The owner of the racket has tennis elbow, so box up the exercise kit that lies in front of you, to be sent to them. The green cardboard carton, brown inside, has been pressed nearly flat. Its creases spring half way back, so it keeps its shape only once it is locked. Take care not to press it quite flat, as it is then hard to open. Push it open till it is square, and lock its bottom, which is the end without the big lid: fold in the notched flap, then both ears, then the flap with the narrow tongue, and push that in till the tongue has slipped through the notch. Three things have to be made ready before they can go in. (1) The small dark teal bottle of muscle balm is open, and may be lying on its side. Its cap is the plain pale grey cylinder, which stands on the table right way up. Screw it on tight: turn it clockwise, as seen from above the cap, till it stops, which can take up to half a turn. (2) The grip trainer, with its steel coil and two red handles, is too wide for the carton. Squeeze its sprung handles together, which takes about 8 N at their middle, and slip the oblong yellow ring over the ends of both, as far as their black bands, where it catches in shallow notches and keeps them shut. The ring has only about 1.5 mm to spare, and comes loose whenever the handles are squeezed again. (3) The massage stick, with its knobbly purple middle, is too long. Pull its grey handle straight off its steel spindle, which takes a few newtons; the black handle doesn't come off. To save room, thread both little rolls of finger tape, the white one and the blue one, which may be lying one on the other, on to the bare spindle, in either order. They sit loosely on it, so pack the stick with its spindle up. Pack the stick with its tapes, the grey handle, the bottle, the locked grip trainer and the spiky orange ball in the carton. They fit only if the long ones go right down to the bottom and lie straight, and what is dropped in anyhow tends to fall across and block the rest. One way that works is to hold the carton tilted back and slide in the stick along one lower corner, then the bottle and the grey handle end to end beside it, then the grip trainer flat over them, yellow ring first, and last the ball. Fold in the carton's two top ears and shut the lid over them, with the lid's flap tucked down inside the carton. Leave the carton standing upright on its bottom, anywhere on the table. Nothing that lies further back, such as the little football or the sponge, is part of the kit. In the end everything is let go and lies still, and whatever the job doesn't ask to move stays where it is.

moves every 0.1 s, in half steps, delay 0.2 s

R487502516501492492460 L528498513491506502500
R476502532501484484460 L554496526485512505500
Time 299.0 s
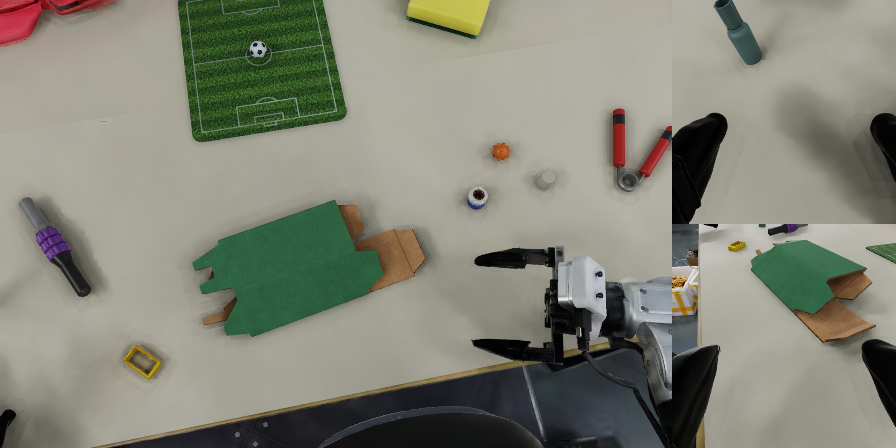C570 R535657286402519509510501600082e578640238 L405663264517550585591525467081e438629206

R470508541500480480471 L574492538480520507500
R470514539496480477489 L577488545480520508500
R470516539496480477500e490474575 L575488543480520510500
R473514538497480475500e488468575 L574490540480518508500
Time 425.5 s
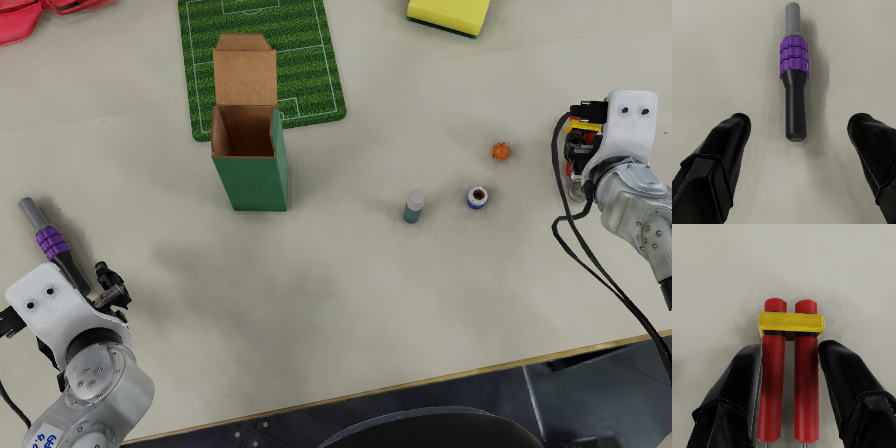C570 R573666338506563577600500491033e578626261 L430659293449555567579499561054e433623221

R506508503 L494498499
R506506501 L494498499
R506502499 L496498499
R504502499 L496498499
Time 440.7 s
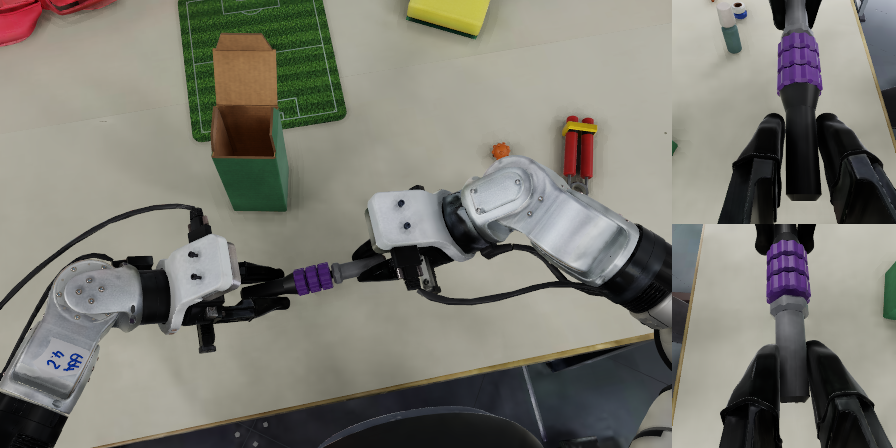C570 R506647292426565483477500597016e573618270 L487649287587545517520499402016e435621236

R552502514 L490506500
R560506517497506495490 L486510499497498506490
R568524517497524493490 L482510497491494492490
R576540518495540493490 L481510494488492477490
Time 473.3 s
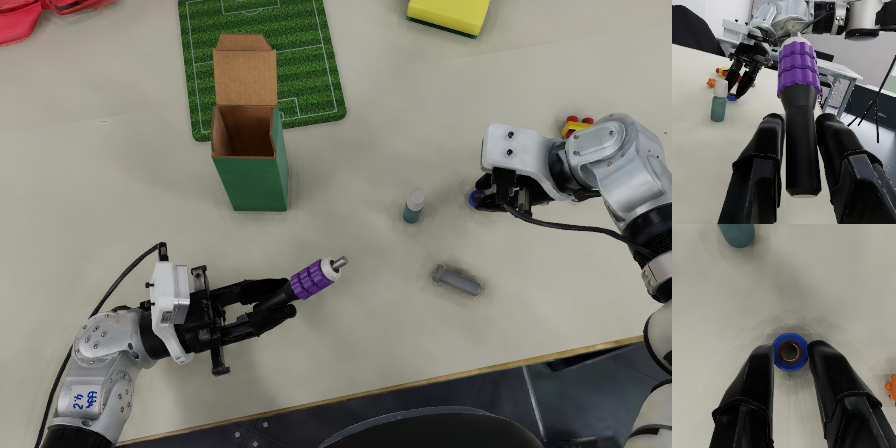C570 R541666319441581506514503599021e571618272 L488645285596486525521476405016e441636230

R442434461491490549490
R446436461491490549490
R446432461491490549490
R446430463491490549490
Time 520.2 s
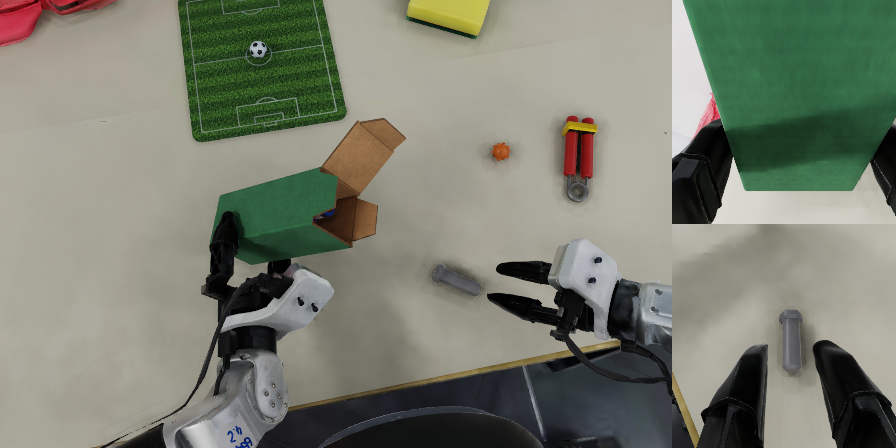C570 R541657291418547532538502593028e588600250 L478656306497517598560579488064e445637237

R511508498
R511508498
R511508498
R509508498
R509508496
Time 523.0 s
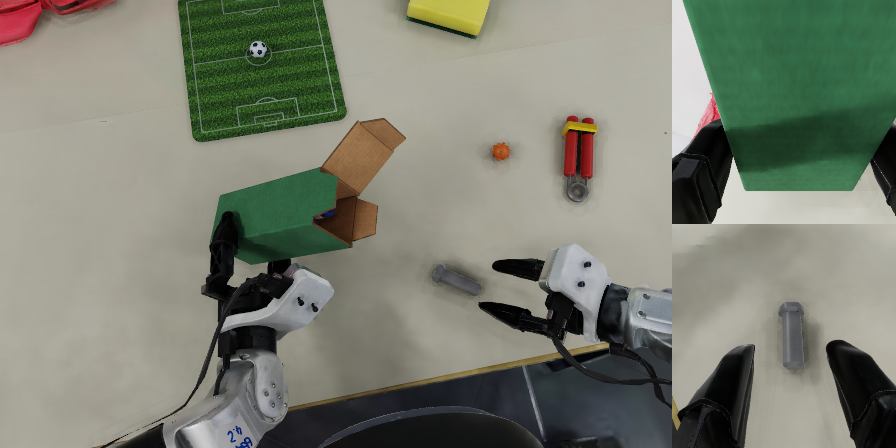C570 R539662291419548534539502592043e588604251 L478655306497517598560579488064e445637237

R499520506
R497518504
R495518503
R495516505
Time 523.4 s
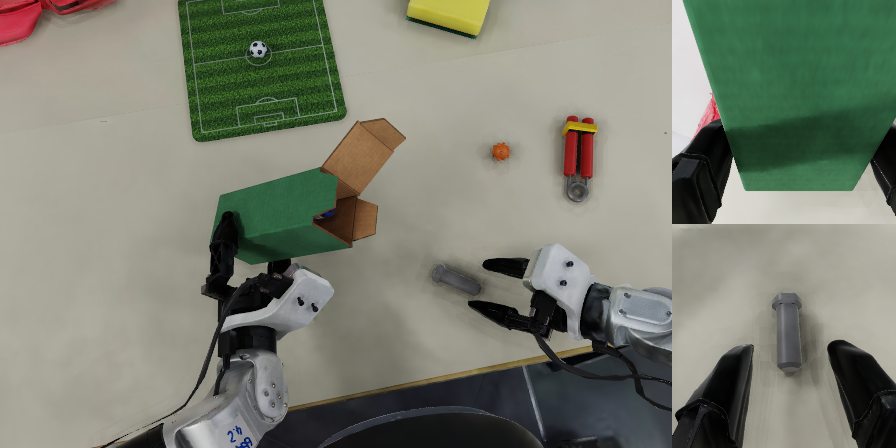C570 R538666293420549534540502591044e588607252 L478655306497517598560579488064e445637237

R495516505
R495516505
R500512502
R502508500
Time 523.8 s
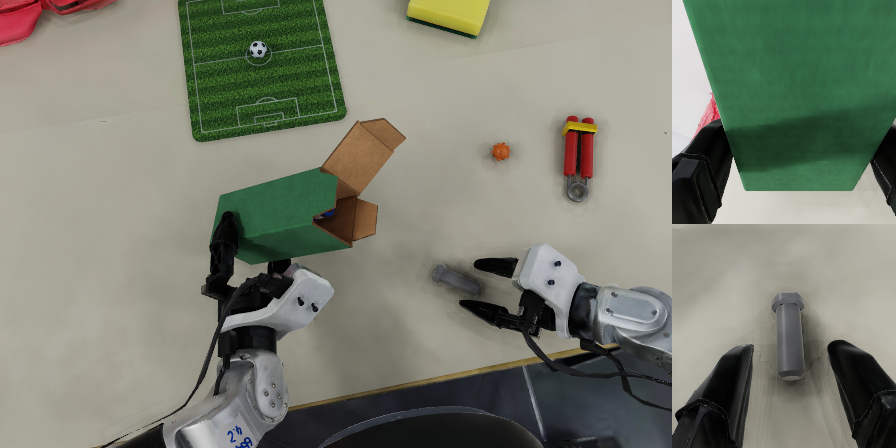C570 R536668293420549534540502591044e587609253 L478655306497517598560579488064e445637237

R504504501
R504504499
R502504498
R502504498
R502504498
R502504498
R502504498
R502504498
R502504498
R502504498
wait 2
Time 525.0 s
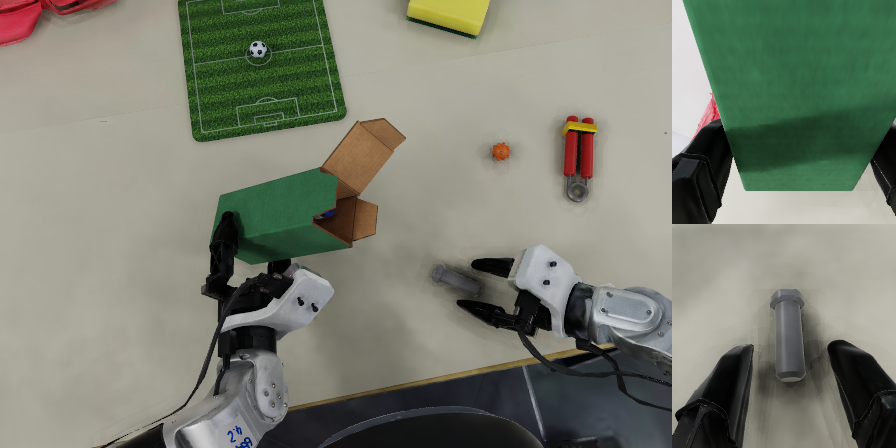C570 R536669294420550535541502591044e587610254 L478655306497517598560579488064e445637237

hold
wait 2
R500500500500500500460
R500500500500500500460
R500500500500500500471
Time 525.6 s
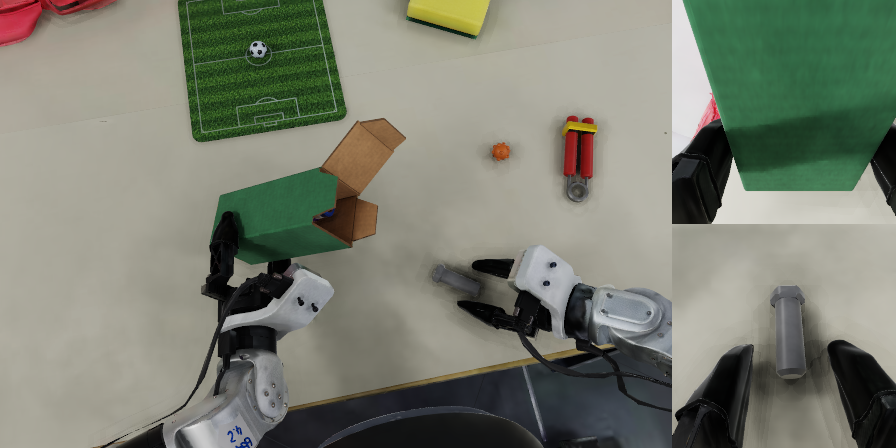C570 R536669293421550535541502591029e587610254 L478655306497517598560579488064e445637237

R500498500500500500486
R500498500500500500486
R500500500500500500486
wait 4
R495452503499496496490
R491404504498494491490
R470380507489488482490
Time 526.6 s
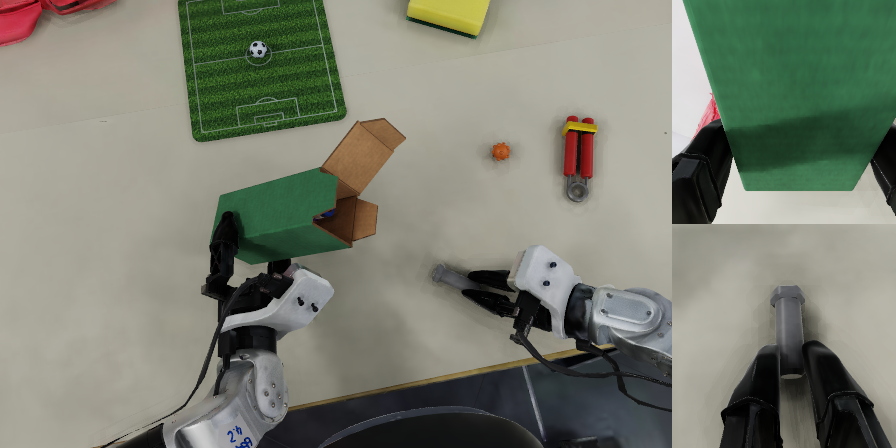C570 R536668294421551534540501592015e587607253 L478655306497517598560579488064e445637237

R451386503482482474490
R445400500478478467490
R455410500477478461490
R460422505479480459490
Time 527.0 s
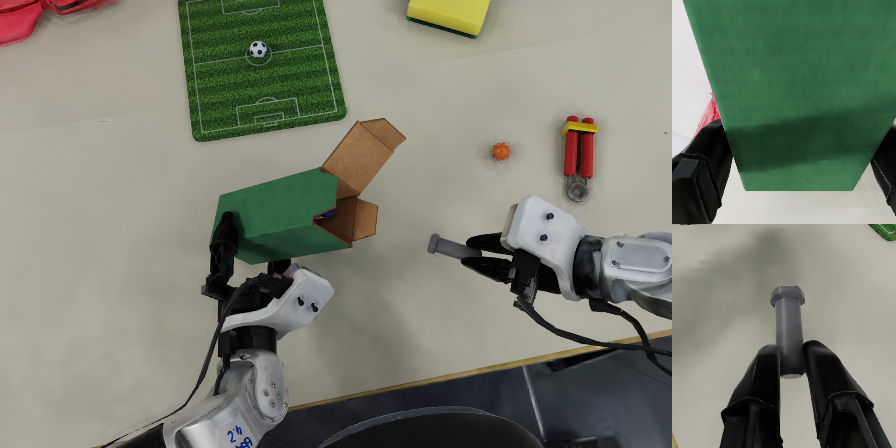C570 R531648297426561527532498595015e586597253 L478655306497517598560579488064e445637237

R468428510479482459490
R474440518481486458490
R475448524483488458490
R482472521487494469490
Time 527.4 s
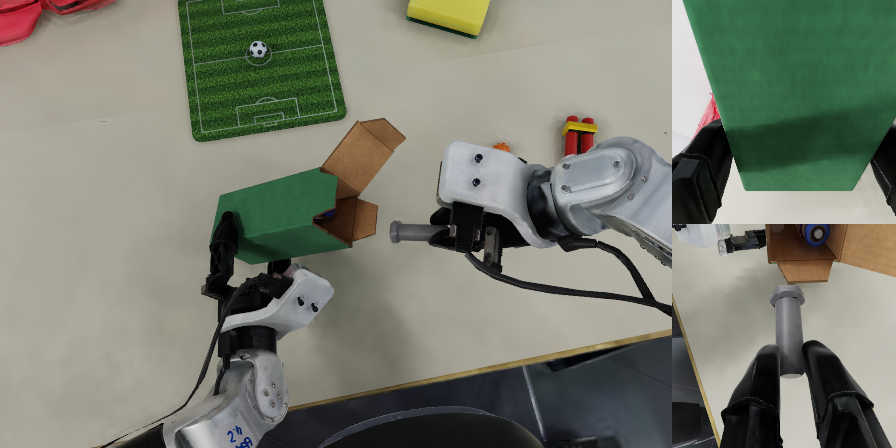C570 R520631298441581504512503599015e577595266 L478655306497517598560579488064e445637237

R490490519492502478490
R492498513496502487490
R486494512500498492490
R486492510499498494490
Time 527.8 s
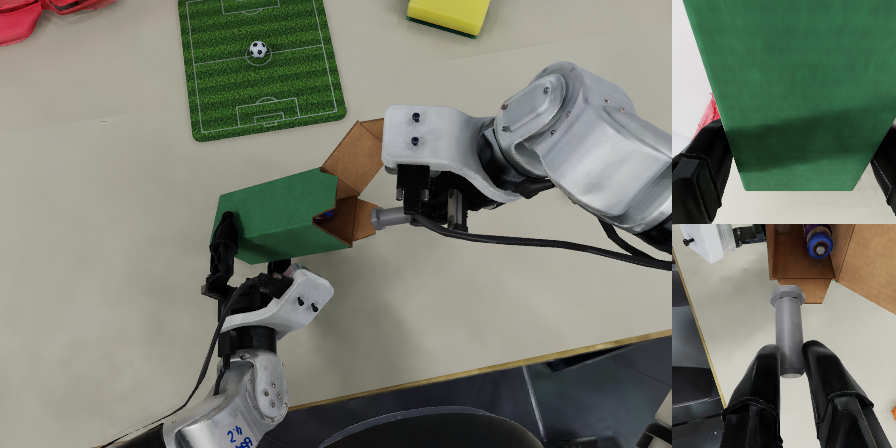C570 R516628300454589497509508599015e566591274 L478655306497517598560579488064e445637237

R484490509499496494490
R482490509499496494490
R486492510
R493492507
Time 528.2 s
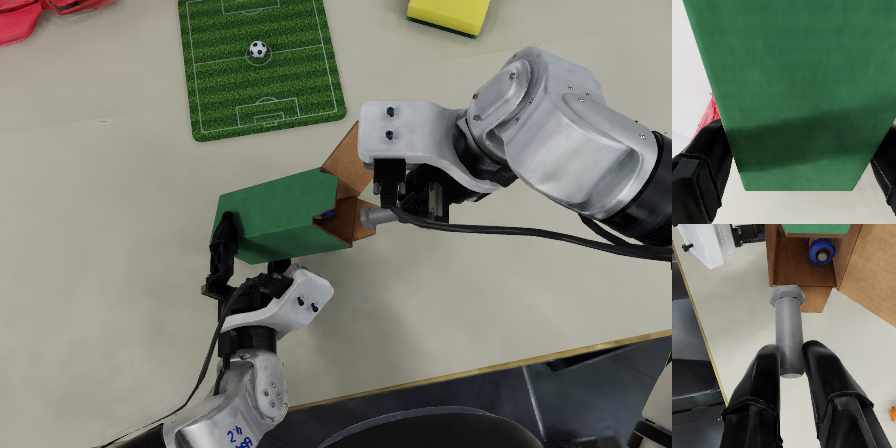C570 R514628300459591494507510599015e562590276 L478655306497517598560579488064e445637237

R497490506
R495490503
R495490503
R495490505
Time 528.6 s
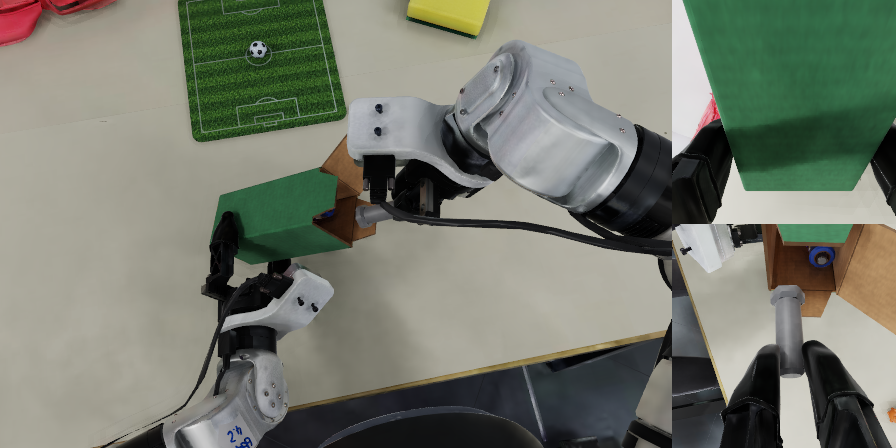C570 R513628301461592493507511599015e560589277 L478655306497517598560579488064e445637237

R495490505
R495490505
R495490503
R495490503
R495492503
R495492503
R497492504
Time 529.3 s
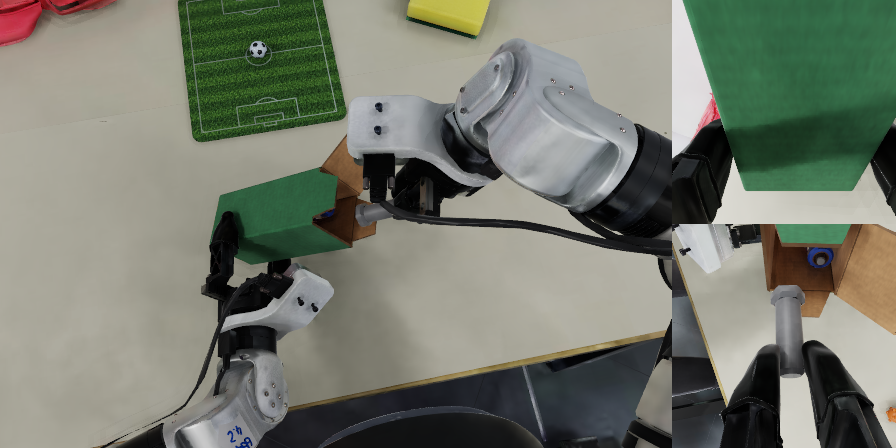C570 R513628301461592493507511599015e560589277 L478655306497517598560579488064e445637237

R498492502
R498494502
R498494502
R498494502
R498494502
R498494502
R498494502
R498494502
R498494502
R498496502
hold
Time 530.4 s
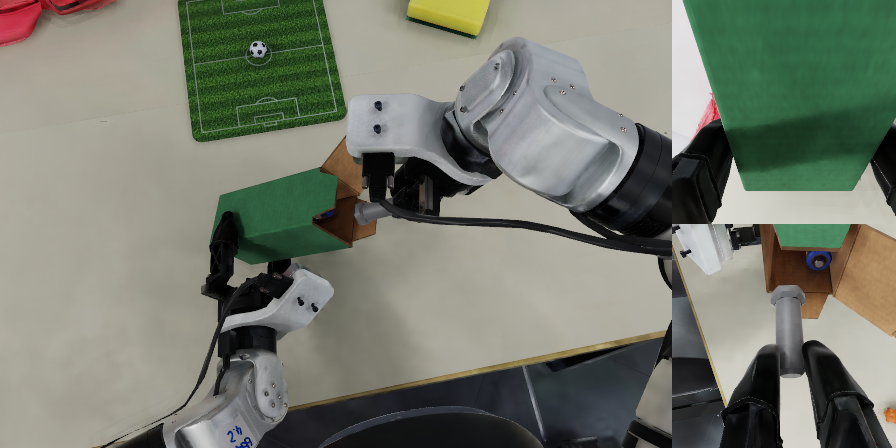C570 R513628301461592493507510599015e560589277 L478655306497517598560579488064e445637237

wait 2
R484516501500498500490
R467532502498496498490
R461544501496496497490
R467540504494498499490
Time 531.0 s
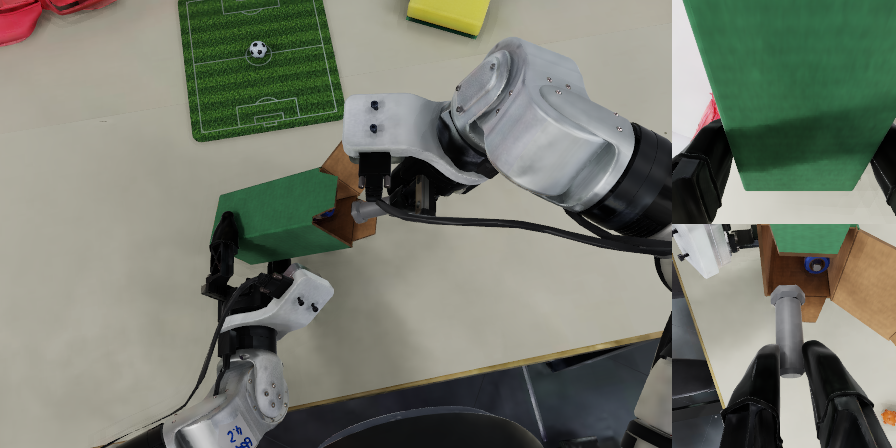C570 R510630301461592493505509599015e558590278 L478655306497517598560579488064e445637237

R477528502
R479520502498498500490
R482520501498498500490
R482520501
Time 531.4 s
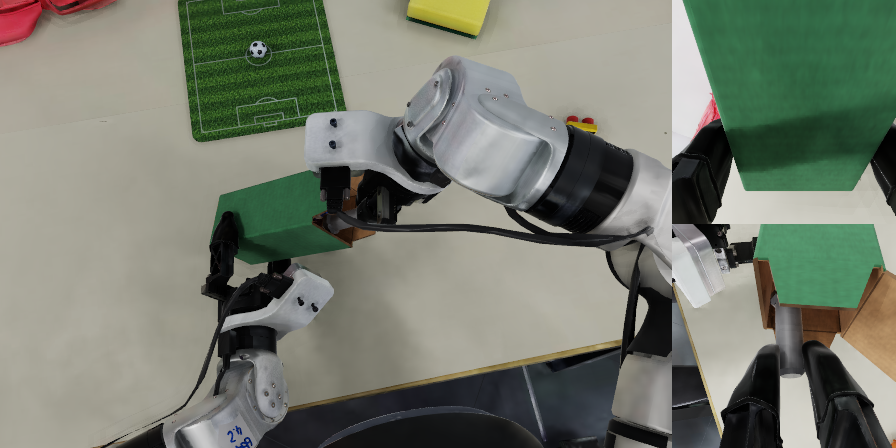C570 R505635302462592491504512599015e553593280 L478655306497517598560579488064e445637237

R491516502498498500490
R491512502
R491514502498498498490
R490516500
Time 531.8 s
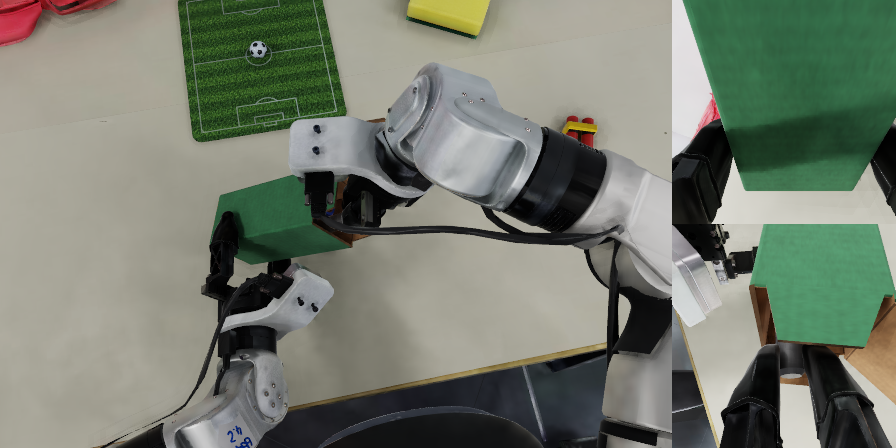C570 R502637302462592489502512599015e550595281 L478655306497517598560579488064e445637237

R492516500496498497490
R494514501
R498510502
R502506500
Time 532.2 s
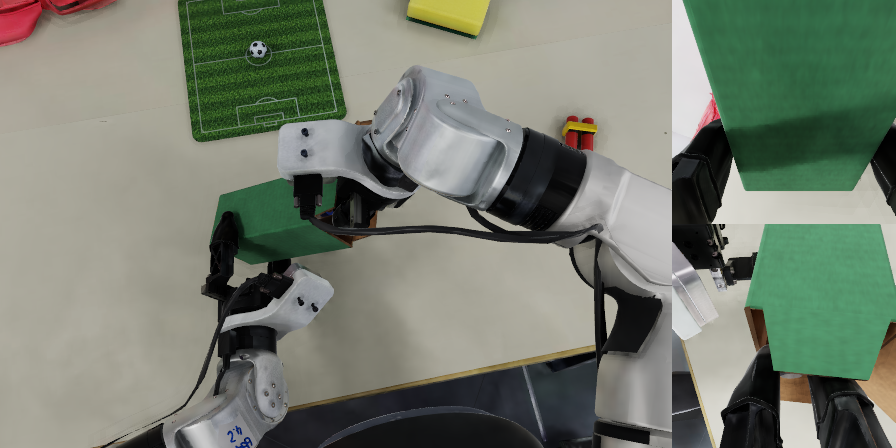C570 R500639302463592488501513599015e548595282 L478655306497517598560579488064e445637237

R502506500
R502506498
R502504498
R502504498
R502504498
R502504498
R502504498
R502504498
R502504498
R502504498
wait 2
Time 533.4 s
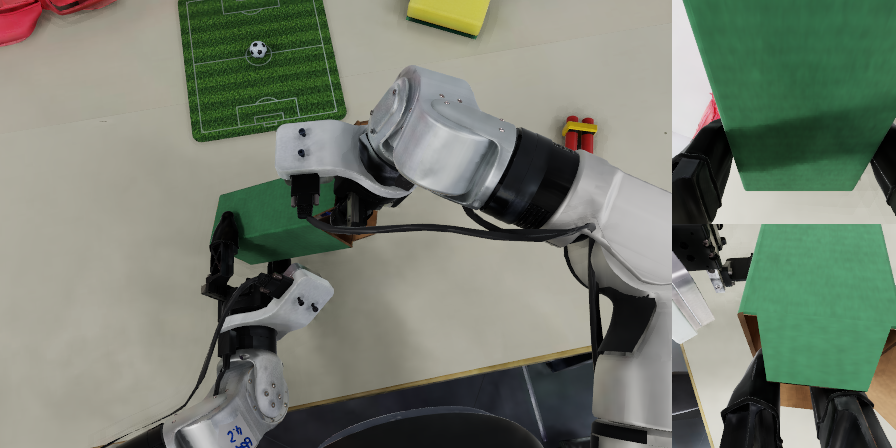C570 R500640302463592487501514599015e547596282 L478655306497517598560579488064e445637237

hold
R500502500500500500514
R500500500500500500510
R500500500500500500506
hold
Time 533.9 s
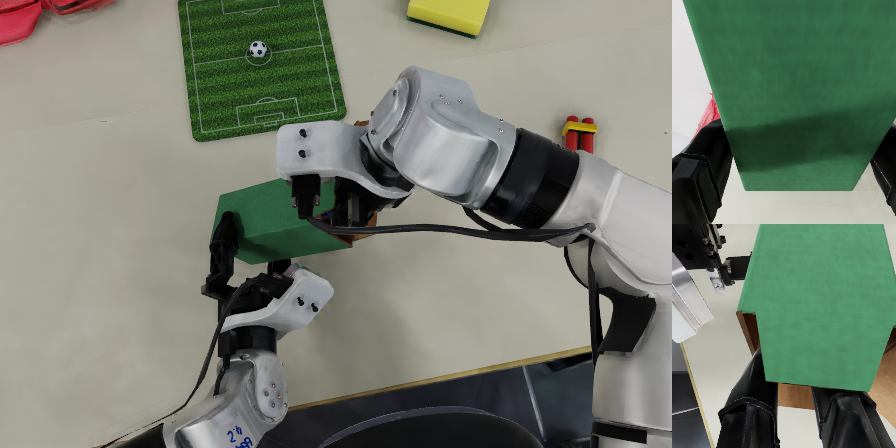C570 R500640302463592488501514599024e547596282 L478655306497517598560579488064e445637237

hold
hold
hold
hold
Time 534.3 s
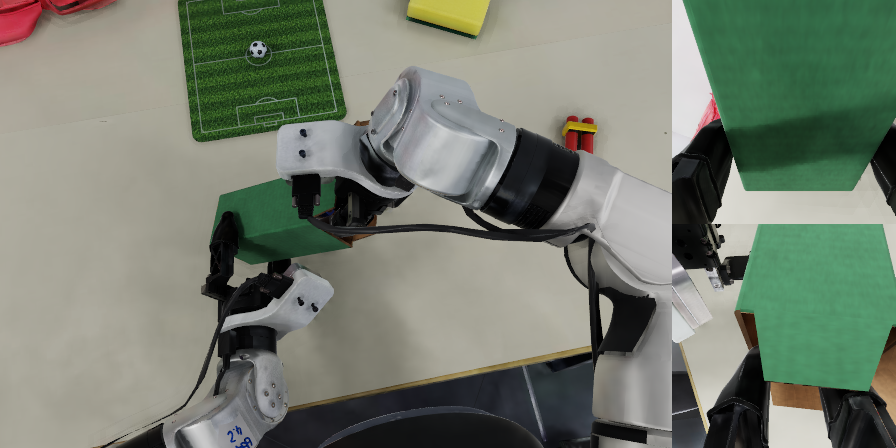C570 R500640302463592488501514599024e548595281 L478655306497517598560579488064e445637237

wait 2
R516484499
R533470498
R542458496
R542458494
R543482498506512503500
R548508505513528507500
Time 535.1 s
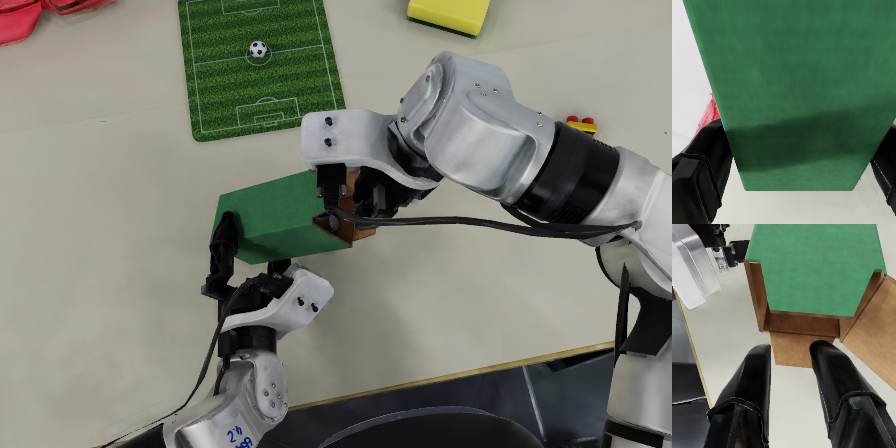C570 R506635302463592488502514599024e553593280 L478655306497517598560579488064e445637237

R546520507516538511500
R542516506518538512500
R539512507518538512500
R541510510520538512500
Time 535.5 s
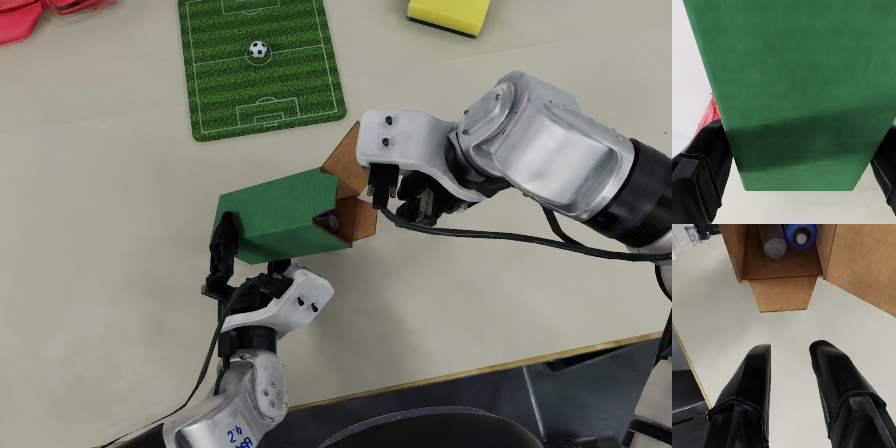C570 R517638303459591503522507597024e565597276 L478655306497517598560579488064e445637237

R541510510520538514500
R543508512522538514500e557514454
R541506512522536514500e555502447
R537508511521536516500
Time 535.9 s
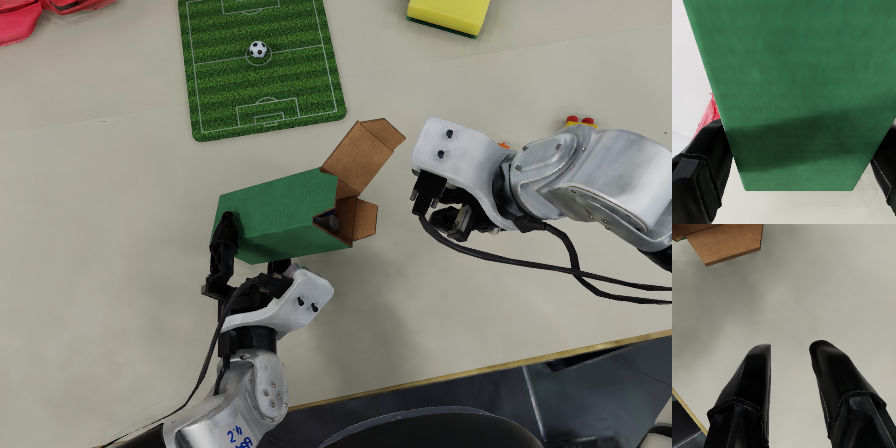C570 R527642305458587524546498589024e575602270 L478655306497517598560579488064e445637237

R537518509517536515500
R538510515521538516500
R537508517524540515500
R537508517524540515500
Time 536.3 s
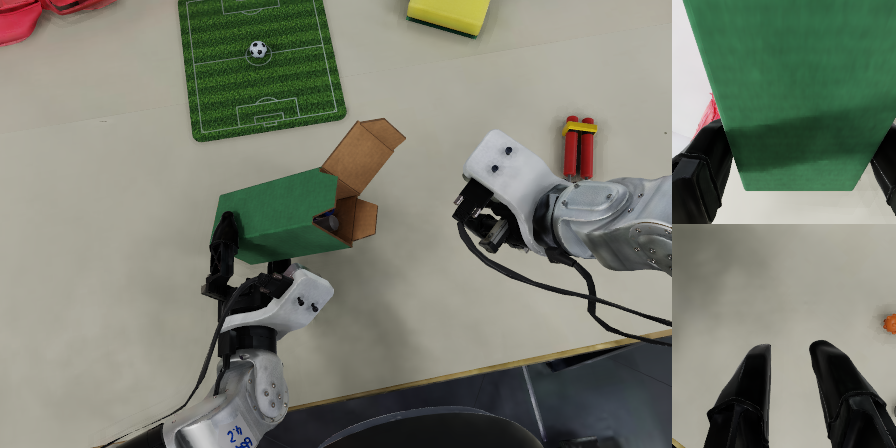C570 R535646306460582540564494577024e583602261 L478655306497517598560579488064e445637237

R537508517523540517500
R541508520523540517500
R543510518522540514500
R548514517520540514500
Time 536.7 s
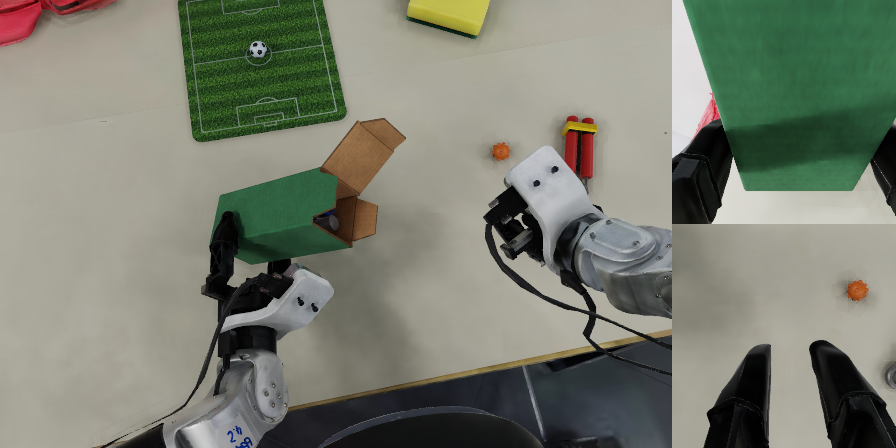C570 R543650308467574559582491557024e587599253 L478655306497517598560579488064e445637237

R552514516520542512500
R554516514520542512500
R556518515521542510500
R557520513521542510500
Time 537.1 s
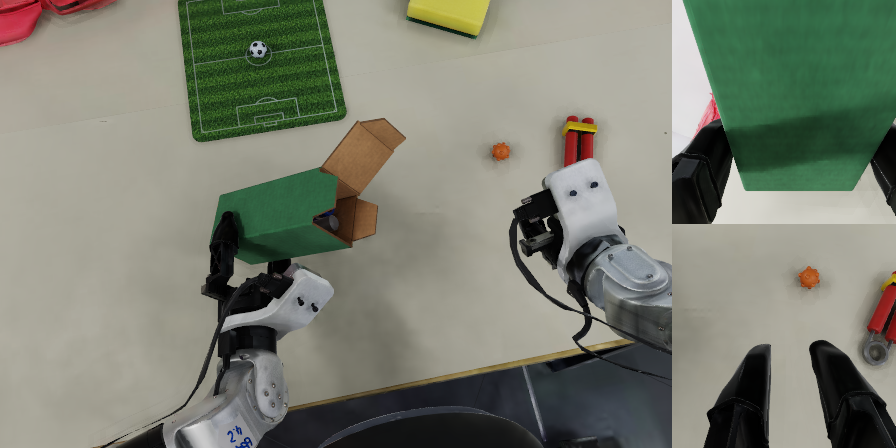C570 R551653311478564574594493534024e587597250 L478655306497517598560579488064e445637237

R557520511519540508500
R551516510515534505500
R543514508511528504500
R530508504508518501500
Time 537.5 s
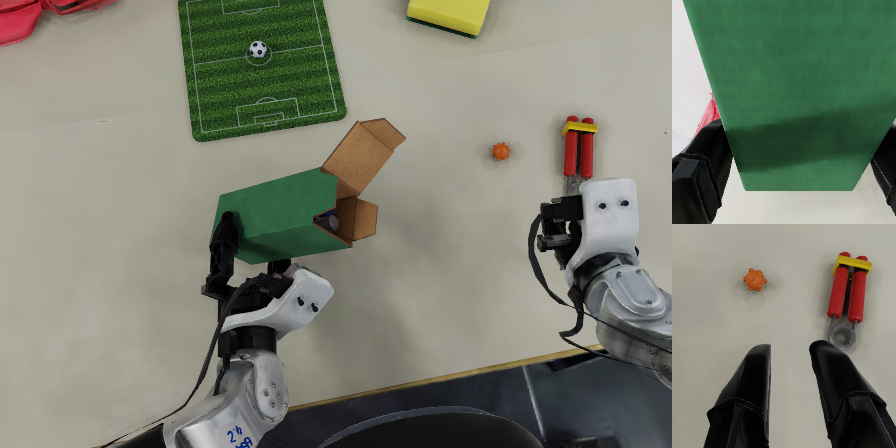C570 R560656313493554584600498510024e588602249 L478655306497517598560579488064e445637237

R526508501506514501500
R523510498504514501500
R523512498504514501500
R523510498504512501500
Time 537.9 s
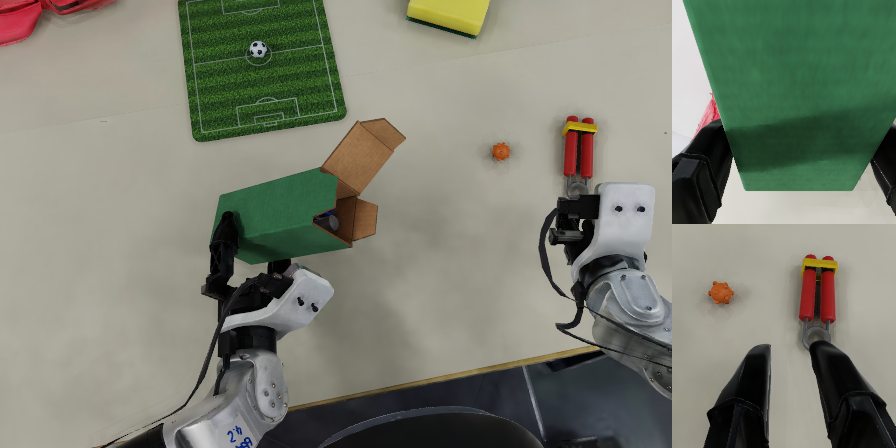C570 R565658315503549587600501496024e589606249 L478655306497517598560579488064e445637237

R523510498504512499500e504522491
R521510498504512501500e502524488
R516504503504510499500
R511494506504506499500
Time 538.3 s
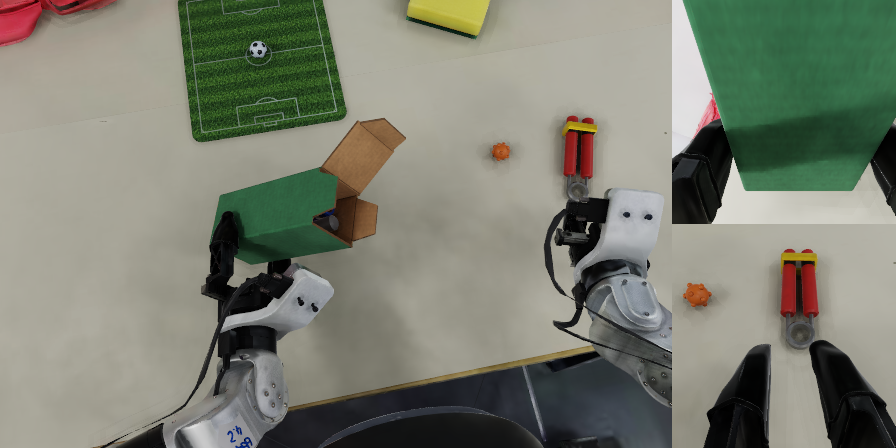C570 R568660314508548587599502489024e589609248 L478655306497517598560579488064e445637237

R506498501
R504500499
R505502497
R505502497
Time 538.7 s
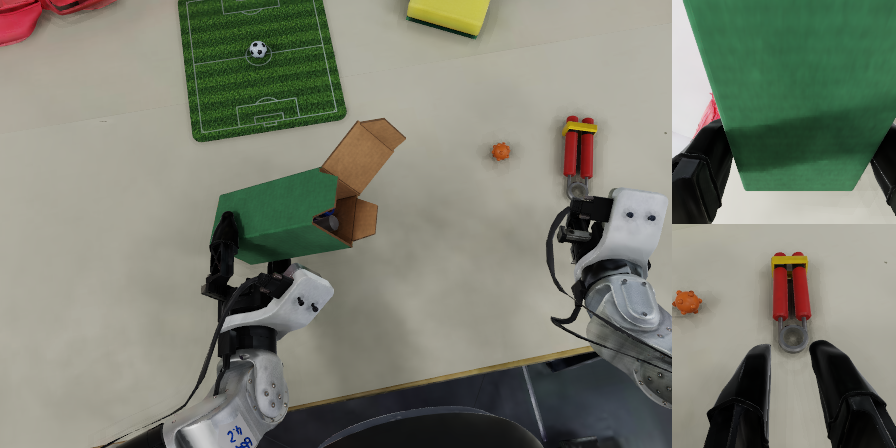C570 R569660315511546588599503486024e589611248 L478655306497517598560579488064e445637237

R505502497
R505502497
R505502497
R505502497
R505502497
R503502496
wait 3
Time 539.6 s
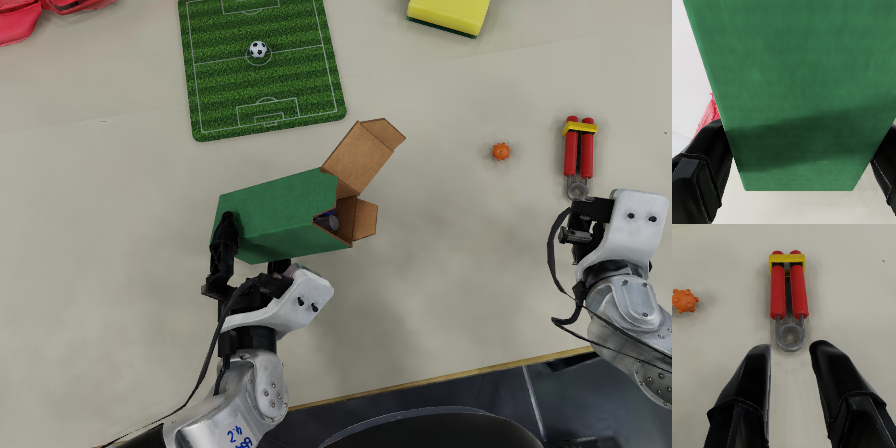C570 R569660315512546588599503486024e589611248 L478655306497517598560579488064e445637237

hold
R503512515502498498520
R505524527502498498520
R508530532501500496511
R512530525
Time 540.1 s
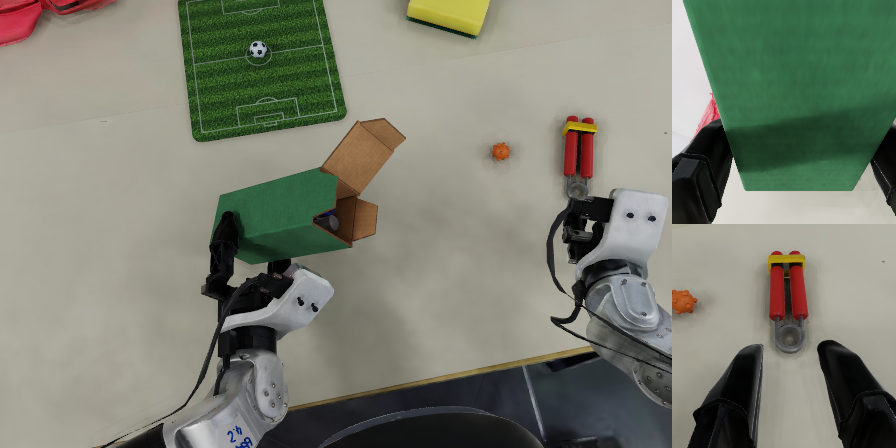C570 R570661317511545589599503486042e589613248 L478655306497517598560579488064e445637237

R509522516
R506520513
R502516513
R502516513
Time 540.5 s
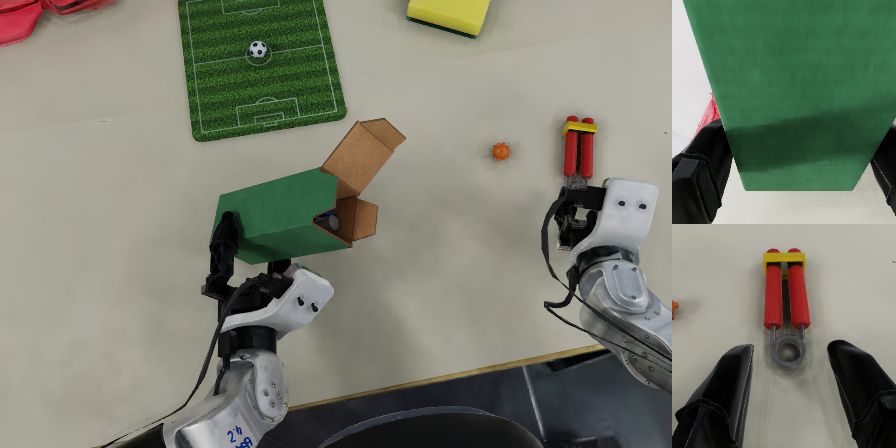C570 R571665321513545588599501485044e587618250 L478655306497517598560579488064e445637237

R502514511
R502514511
R502514513
R500510508
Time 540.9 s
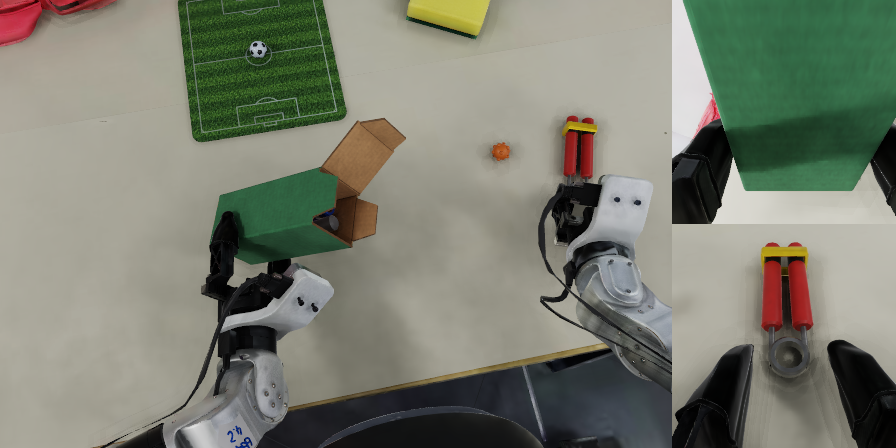C570 R571668323513545588599501485044e586621251 L478655306497517598560579488064e445637237

R499506504
hold
hold
R498502502
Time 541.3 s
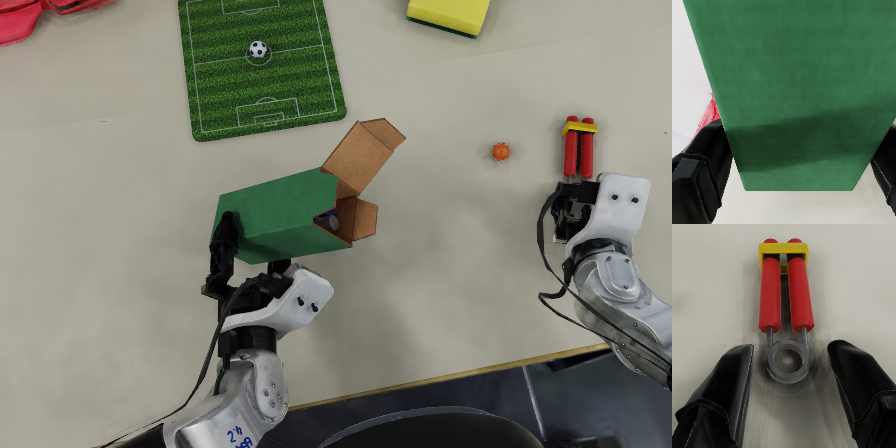C570 R572669324513545588599501485044e586622251 L478655306497517598560579488064e445637237

R498502502
hold
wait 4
R500500500500500500460
R500500500500500500460
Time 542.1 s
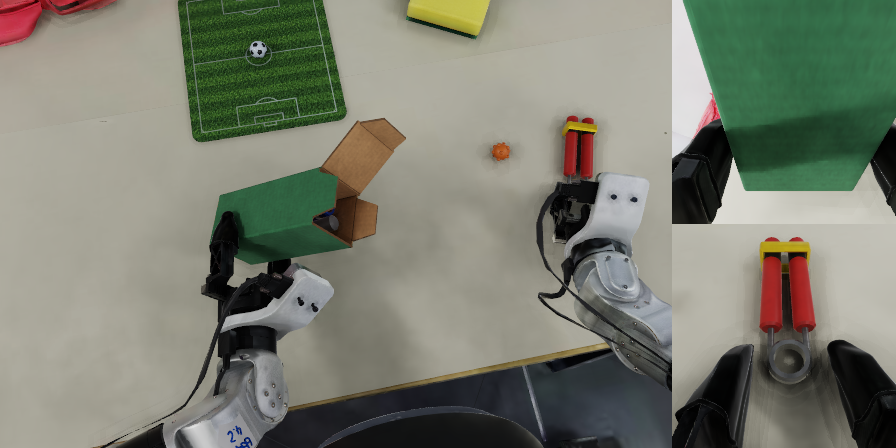C570 R571669324512545588599501486044e586622251 L478655306497517598560579488064e445637237

R500500500500500500471
R498500500500500500477
R500500500500500500476
R500500500500500500476
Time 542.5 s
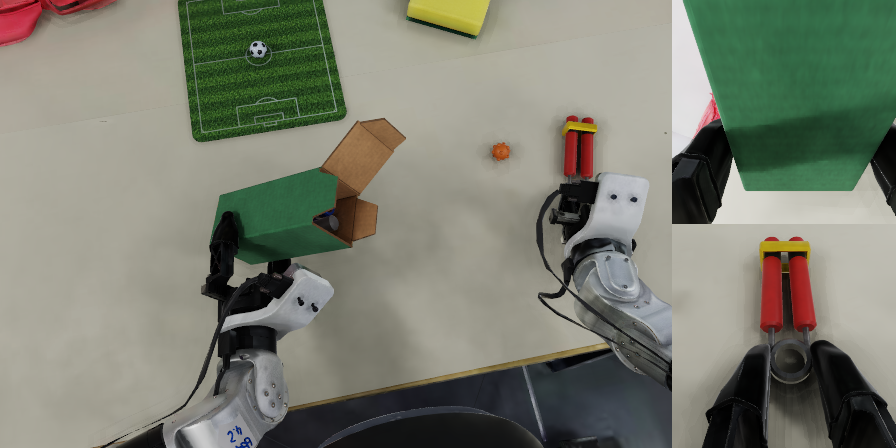C570 R571669324512545588599501486025e586619251 L478655306497517598560579488064e445637237

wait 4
R493460497498492498490
R485420493496486497490
R468418488491474496490
R452440483488466500490
R449460478484460497490
R453458481487458495490
